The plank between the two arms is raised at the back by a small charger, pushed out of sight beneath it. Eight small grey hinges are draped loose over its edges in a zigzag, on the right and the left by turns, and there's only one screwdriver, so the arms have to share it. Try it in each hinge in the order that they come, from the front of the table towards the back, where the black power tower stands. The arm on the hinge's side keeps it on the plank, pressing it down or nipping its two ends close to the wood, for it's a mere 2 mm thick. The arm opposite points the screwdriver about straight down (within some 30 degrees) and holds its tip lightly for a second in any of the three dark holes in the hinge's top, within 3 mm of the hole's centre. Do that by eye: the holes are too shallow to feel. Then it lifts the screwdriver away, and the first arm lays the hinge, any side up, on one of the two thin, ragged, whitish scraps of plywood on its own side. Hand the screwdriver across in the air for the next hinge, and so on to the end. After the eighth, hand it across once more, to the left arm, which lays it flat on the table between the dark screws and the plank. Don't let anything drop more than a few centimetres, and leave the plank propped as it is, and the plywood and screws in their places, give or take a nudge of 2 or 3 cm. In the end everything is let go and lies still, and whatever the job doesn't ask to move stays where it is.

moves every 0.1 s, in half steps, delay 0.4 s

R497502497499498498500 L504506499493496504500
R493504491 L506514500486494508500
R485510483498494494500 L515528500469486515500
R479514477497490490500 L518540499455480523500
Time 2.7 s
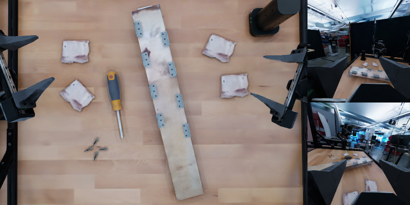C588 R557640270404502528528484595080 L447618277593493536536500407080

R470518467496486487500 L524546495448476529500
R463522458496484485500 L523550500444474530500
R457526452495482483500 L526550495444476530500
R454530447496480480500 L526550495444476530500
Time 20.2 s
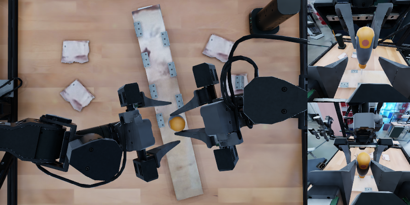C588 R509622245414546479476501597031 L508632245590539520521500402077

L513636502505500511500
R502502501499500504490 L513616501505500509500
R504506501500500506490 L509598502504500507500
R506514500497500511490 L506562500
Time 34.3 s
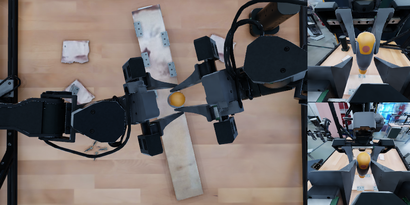C588 R509622256412544480478501598031 L512631258591538519521500402043

L500502500500500500488
hold
hold
hold
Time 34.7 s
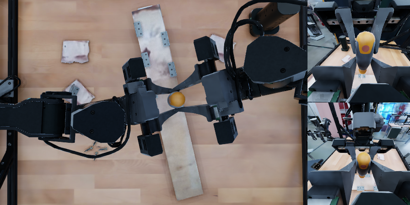C588 R509622256412544480478501598031 L512631258591537519521500402032

hold
hold
hold
hold
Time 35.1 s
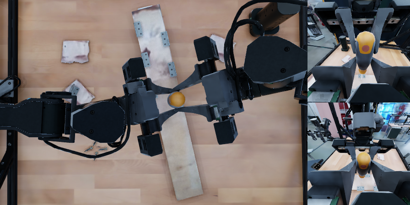C588 R509622256412544480478501598031 L512631258591537519521500402032

hold
R500498500500500500540
R499500498499498498540
R500500500500500500538
R500502500500500500518
R500502500500500500506
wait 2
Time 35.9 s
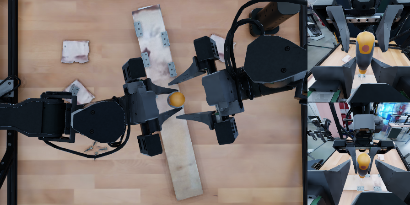C588 R509622256412544479477501597066 L512631258591538519521500402032

hold
R514500504
R527502507
R553518512
R573534515
R544578508504500499500
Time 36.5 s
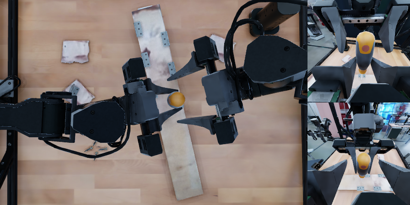C588 R509622256412544479478501597077 L512631258591538519521500402032

R506610500506500498500
R488628495508500498500
R486628496506500498500
R486626496506500500500 L498504501501500498490
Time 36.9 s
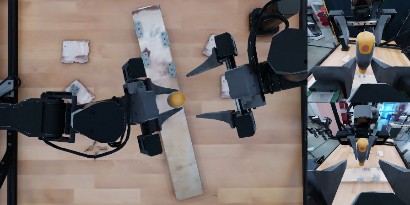C588 R520627258412544479477501597077 L512631258591538519521500402032

R489626497506500500500 L498504499500500494490
R489606499506500498500 L495514497502500487490
R491586496 L493518498503500482490
R493556498 L491522498504500478490
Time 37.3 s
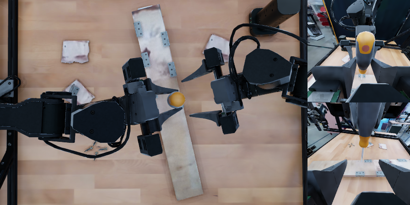C588 R518652258413546481477497597077 L512631257591537519521500402032

R498534499 L493524496506500476490
R498514501 L493524496506498477490
R500506500 L493520498505498480490
L494514500504500484490
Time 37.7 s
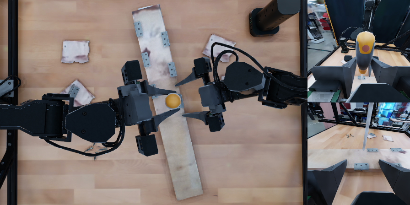C588 R516672257413547482477494597077 L511634257594528520521499402032

L496512499502500491490
L498506501
L498504501
hold
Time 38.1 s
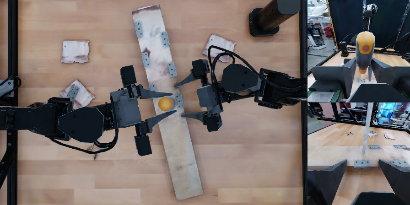C588 R516675257413547482477494597077 L510638256597512521521499402032

hold
hold
hold
hold
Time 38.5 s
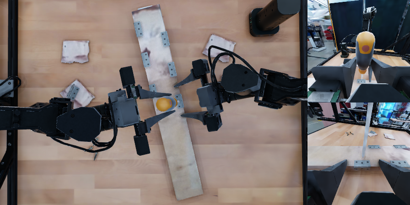C588 R516675257413547483477494597077 L509638256597510521521499402032

hold
R500500500502500499460
R500504500502500499460
R500504500500500500461
R500500500501500502481
R500500500500500500487
R500502500500500500487
R500502500500500500487
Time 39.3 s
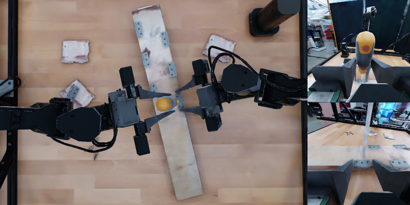C588 R516675257413547483477493597043 L509639256597510521521499402032

hold
hold
hold
L501508502
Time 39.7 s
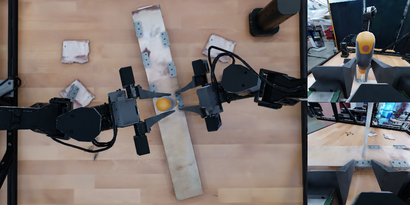C588 R516675257413546483477493597040 L509639256597510521521499402032

L503516503
L503518503
L501518504
L500516500
L502512499
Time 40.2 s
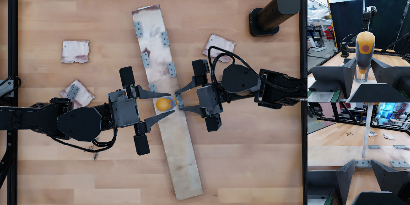C588 R516675257413546483477493597040 L509640256597510521521499402032

L500508500
hold
hold
hold
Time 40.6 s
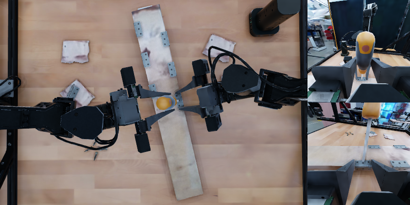C588 R516675257413546483477493597040 L509643257597509521521499402032

hold
hold
hold
hold
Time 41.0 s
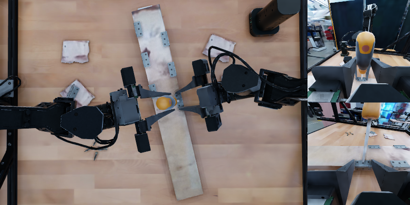C588 R516675257413546483477493597040 L509643257597509521521499402032

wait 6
L500488500
L498478499
L497458503501500502490
L496440507499500502490
R506486500 L496446522496502514490
R511474503 L496462537494502524490
R543474513501508481490 L496472538495500526490
R573482521500516465490 L498474536494500524490
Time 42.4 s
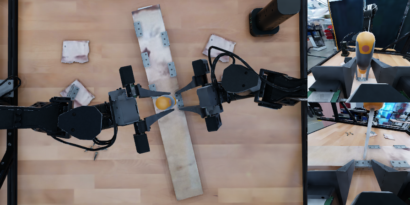C588 R516675257413546483477493597040 L509639257597511521521500402032

R597502526500522448490 L499480525496500516490
R602512531500526442490 L499484517496500509490
R607518532500526440490 L499490504
R608522530500526440490 L500490500
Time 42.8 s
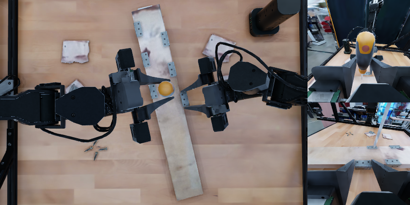C588 R522672258417554485480495598040 L508633264594528520521500402032

R577536524501518460490 L501492498
R548550515500510479490 L502492499
R517544510500504494490 L502492499
R503528503 L500492500
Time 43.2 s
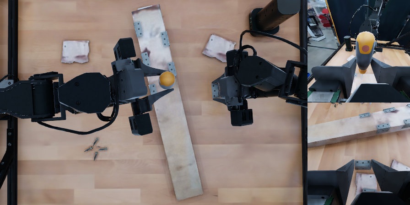C588 R544675265445583498496500600040 L507631267591535520521500402032

R496510501 L500494500
hold
R496498501
R496498501
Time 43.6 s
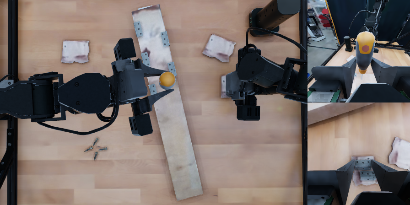C588 R553683267458591502503500600040 L508631267592535520521500402032

hold
hold
hold
hold
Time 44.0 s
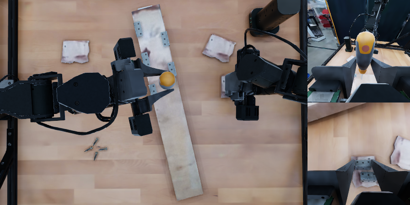C588 R553684267458591502503500600040 L508630267592535520521500402032

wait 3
R500498500500500500525
R500498500500500500525
R500500500500500500519
hold
hold
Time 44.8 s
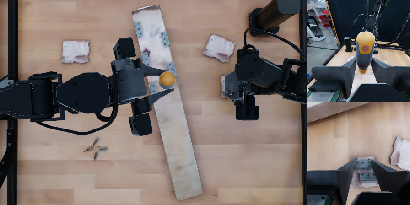C588 R553684267457590502503500600042 L508630267592534520521500402032

hold
hold
R499486498
R499472498
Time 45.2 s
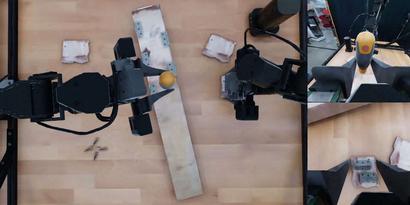C588 R552684268457590502503500600063 L508630267592534520521500402032

R490440501500498506500
R480414502498496513500
R459394503497490526500
R447388503497486534500
R439384505496484538500
R437384505496484538500
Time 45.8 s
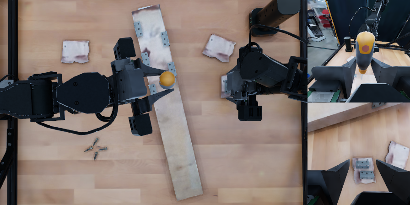C588 R551676267455589501502500600063 L508630267592534520521500402032

R439384505497484540500
R439384505497486540500
R438386503496486538500
R437386503496484538500
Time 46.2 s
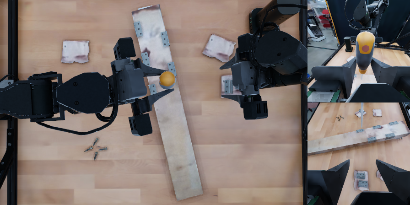C588 R540654268436577494493502600063 L508630267592534520521500402032

R424414497497488528500
R414440491499492519500
R415474485498496509500
R421490485
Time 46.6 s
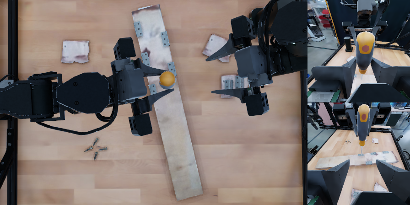C588 R528631269419556485482501598063 L508630267592534520521500402032

R440498488
R459496493
R480500497
R493500498
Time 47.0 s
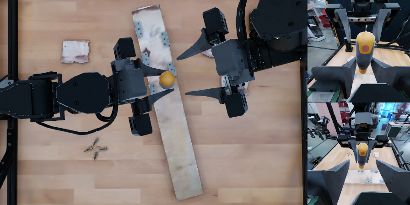C588 R511621267414546479477501597063 L508630267592534520521500402032

hold
hold
hold
hold
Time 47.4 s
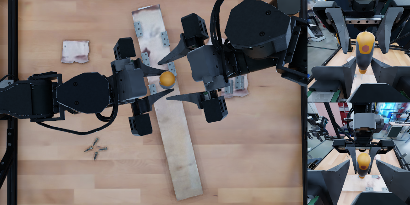C588 R504622265414546479477501597063 L508630267592534520521500402032

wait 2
R502498501500500500460
R502498501500500500460
R502498499500500500467
R502498499500500500486
R502498499500500500488
R500500500500500500488
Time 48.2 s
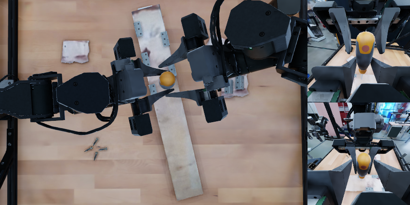C588 R504622265414546479477501597042 L508630267592534520521499402032

R501500502500500500488
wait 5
L500500500500500500540
L501498498500500500540
L500500500500500500539
L500500500500500500519
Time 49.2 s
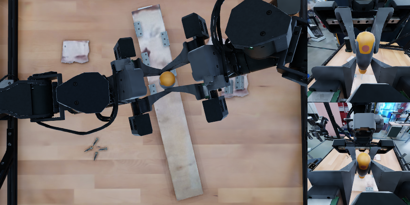C588 R504621266414546479477501597031 L508630267592534520521499402032

L499502498500500500507
hold
hold
hold
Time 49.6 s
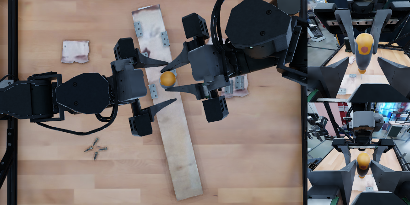C588 R505622266414547479477501597031 L508630267592534519521499402074

L485502498
L469502494
L447524488501500504500
L431546484
L462592490503500510500
L500620500504500513500
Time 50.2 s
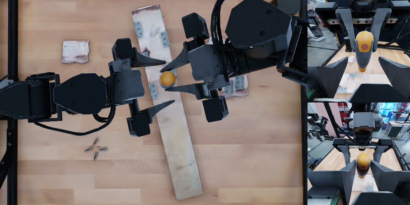C588 R504622266414546479477501597031 L506630267592534520521499402077

L516634504504500515500
L515634502504500515500
R502504499501500502490 L513616502503500512500
R504506501500500506490 L511598503502500508500
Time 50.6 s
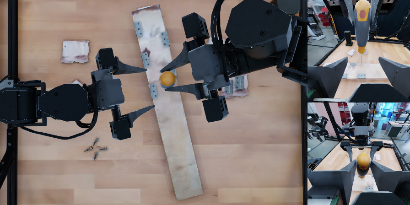C588 R504621266414546479477501597031 L497643264590538520521501402077

R509514502498500513490 L509564502
R511520503495500518490 L506538500
R512524505494500523490 L502514501
R514524504494500524490
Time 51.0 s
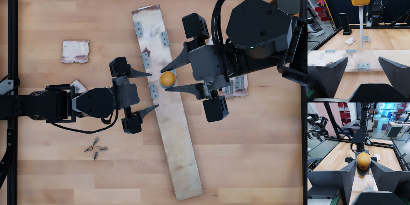C588 R505622266413546479477501597031 L499668265586546521521506402077

R514522504494500523490
R514522504495500520490
R511514503496500516490
R507512502498500509490
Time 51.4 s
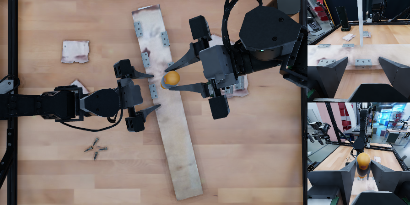C588 R507626266408533478477501597031 L501674265586546521521506402077

R502506501
hold
hold
hold
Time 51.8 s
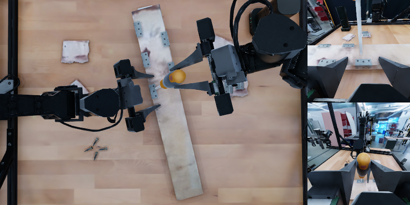C588 R509629267405520478477501597031 L500674265586546521521506402077

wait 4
L500504500501500502460
L501506502501498502460
L502504499500500500461
L501504496500502500479
